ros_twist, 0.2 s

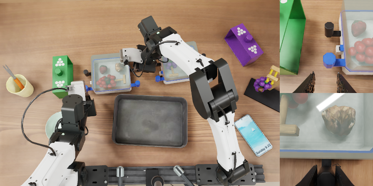R 404 50 40, -5 47 -88, 100 8 -2, 18. L 282 244 80, 78 6 -63, 8 -100 0, 29. Camera 28 34 902, 30 0 -95, -2 -100 -1

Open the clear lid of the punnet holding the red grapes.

right_twist: {linear: {x: 0.000, y: 0.000, z: 0.000}, angular: {x: 0.00, y: 0.00, z: 0.00}}
right_gripper: {position: 0.004}
left_twist: {linear: {x: 0.000, y: 0.003, z: 0.003}, angular: {x: 0.00, y: -0.01, z: 0.03}}
left_gripper: {position: 0.028}
